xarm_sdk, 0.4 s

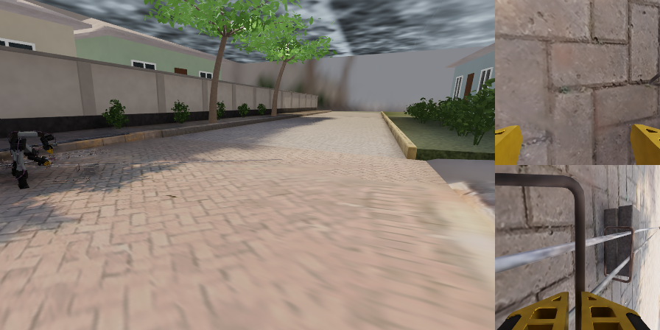R 267 -19 136, 84 -3 -54, 51 -28 82, 4. L 335 254 218, 23 -44 -87, -39 -86 34, 71. Camera -216 -3563 759, 69 69 -22, 71 -71 0
right.set_servo_cartesian([267.4, -18.5, 136.1, 123.3, -12.7, 79.7])
right.set_gripper_position(37)
left.set_servo_cartesian([335.1, 253.8, 218.0, 158.7, -21.6, -16.0])
left.set_gripper_position(647)

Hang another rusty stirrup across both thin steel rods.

right.set_servo_cartesian([324.2, -33.2, 133.6, 130.4, -16.8, 82.6])
right.set_gripper_position(0)
left.set_servo_cartesian([335.1, 253.5, 218.3, 158.7, -21.7, -16.1])
left.set_gripper_position(649)
